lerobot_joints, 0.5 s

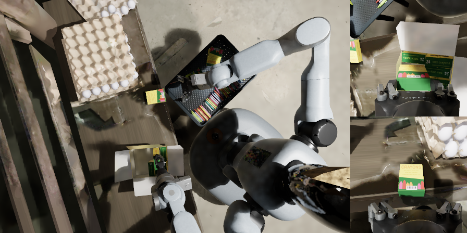R joints -139 -46 83 109 101 -17 11, 531 -23 63, 45 53 -72, 76 -65 0, 85. L joints 63 53 -25 -131 -26 -10 36, 370 276 178, 34 -7 -94, -67 68 -29, 67. Camera 404 111 1242, 3 -4 -100, -78 -63 0
{"right_j1.pos": -139.4, "right_j2.pos": -46.3, "right_j3.pos": 82.6, "right_j4.pos": 109.3, "right_j5.pos": 100.7, "right_j6.pos": -17.1, "right_j7.pos": 11.0, "right_grip.pos": 83, "left_j1.pos": 63.3, "left_j2.pos": 53.3, "left_j3.pos": -24.7, "left_j4.pos": -130.5, "left_j5.pos": -25.6, "left_j6.pos": -9.8, "left_j7.pos": 36.3, "left_grip.pos": 65}

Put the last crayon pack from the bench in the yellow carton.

{"right_j1.pos": -139.4, "right_j2.pos": -46.3, "right_j3.pos": 82.6, "right_j4.pos": 109.3, "right_j5.pos": 100.7, "right_j6.pos": -17.1, "right_j7.pos": 11.0, "right_grip.pos": 85, "left_j1.pos": 73.1, "left_j2.pos": 60.4, "left_j3.pos": -34.3, "left_j4.pos": -125.2, "left_j5.pos": -32.5, "left_j6.pos": -9.6, "left_j7.pos": 42.8, "left_grip.pos": 49}
